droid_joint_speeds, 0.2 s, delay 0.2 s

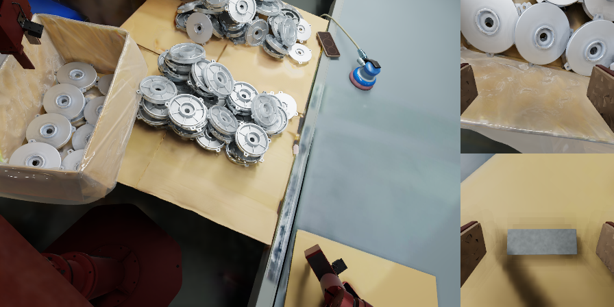R joints 119 -52 -99 -92 26 89 29, 457 -526 45, 45 -20 -87, -40 -92 0, 74. L joints 33 67 -60 -112 -71 140 -20, 333 410 221, -2 -1 -100, -70 -72 2, 74. Camera 199 -193 759, 44 11 -89, 60 -77 20

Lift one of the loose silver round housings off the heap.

[0.25, 0.05, 0.09, -0.17, 0.08, 0.39, -0.03, 0.11, 0.00, 0.00, 0.00, 0.00, 0.00, 0.00, 0.00, 0.00]
